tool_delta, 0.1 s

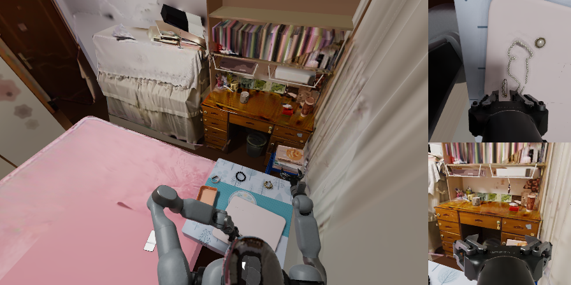R 476 1051 688, 11 24 96, 99 0 -11, 102. L 115 1303 304, 38 91 -15, 36 0 93, 25. Camera 1332, -2 75 66, 100 3 0

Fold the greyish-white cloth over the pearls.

R500500500500500500500 L499502498500500500501
